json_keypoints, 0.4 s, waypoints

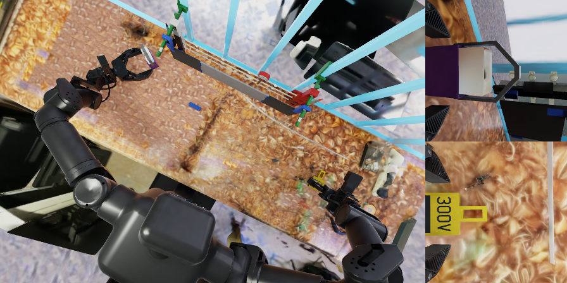R 371 -512 15, 18 2 -98, 7 -100 0, 85. L 452 465 30, 81 -53 -25, -54 -84 0, 92. Camera 295 32 996, -1 -1 -100, 52 -86 0
{"right": {"points": [349.1, -513.6, 132.8, 367.0, -459.6, 14.9, 374.4, -563.9, 14.6]}, "left": {"points": [354.7, 528.7, 60.5, 421.8, 418.6, 30.3, 482.5, 512.3, 30.2]}}

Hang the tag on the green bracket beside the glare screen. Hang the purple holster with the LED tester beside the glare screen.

{"right": {"points": [349.1, -513.9, 130.6, 367.5, -460.0, 12.8, 374.9, -564.2, 12.6]}, "left": {"points": [357.3, 526.9, 58.9, 424.3, 416.9, 28.5, 485.0, 510.7, 28.1]}}
